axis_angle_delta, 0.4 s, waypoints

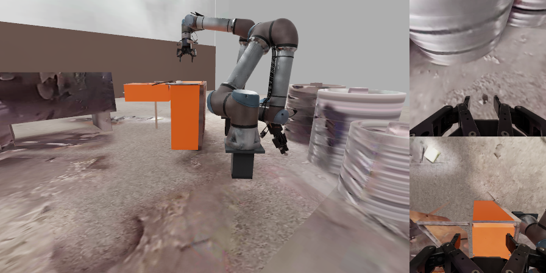R 353 -502 532, 0 26 -97, -100 0 0, 88. L -276 74 24, -39 29 -88, 60 80 0, 50. Camera 128 1172 453, 5 -95 -30, -100 -5 0

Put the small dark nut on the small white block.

left position: -0.3 0.6 -0.9; rotation: 0.10 -0.09 0.99 0.4; gripper: 5.0
